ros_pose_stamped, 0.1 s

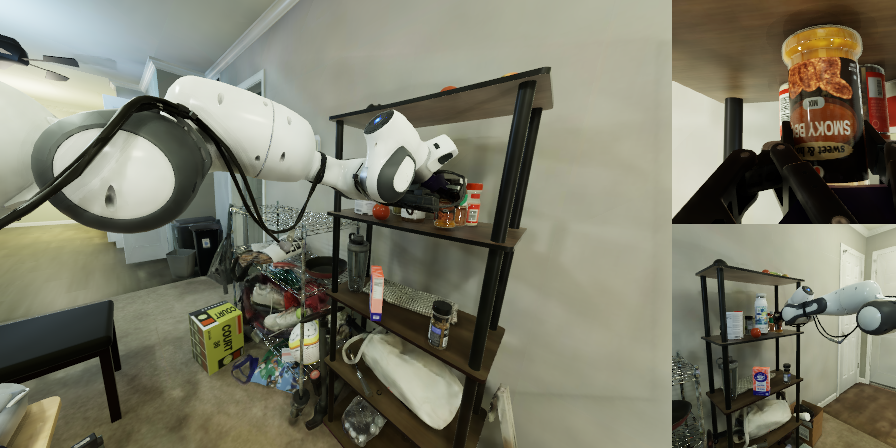R 962 -128 73, 86 -12 -49, 14 99 0, 50. Camera 289 -379 124, 67 71 -20, 73 -68 5
pose: {position: {x: 0.9617, y: -0.1276, z: 0.0728}, orientation: {x: 0.061, y: 0.862, z: -0.036, w: 0.502}}
gripper: {position: 0.0497}

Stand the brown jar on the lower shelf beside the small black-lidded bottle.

pose: {position: {x: 0.9465, y: -0.1248, z: 0.0910}, orientation: {x: 0.056, y: 0.862, z: -0.035, w: 0.502}}
gripper: {position: 0.0099}
